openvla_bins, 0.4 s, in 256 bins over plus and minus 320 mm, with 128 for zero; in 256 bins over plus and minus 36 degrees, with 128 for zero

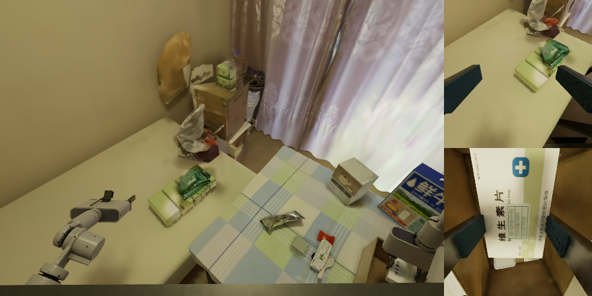R 613 423 719, 13 80 59, 76 30 -57, 64. L -419 206 872, -1 -8 100, 100 3 1, 94. Base. Camera 949, 0 -71 -71

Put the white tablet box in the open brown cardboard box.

144 155 145 138 127 119 166 128 128 128 128 128 128 255 128 128 128
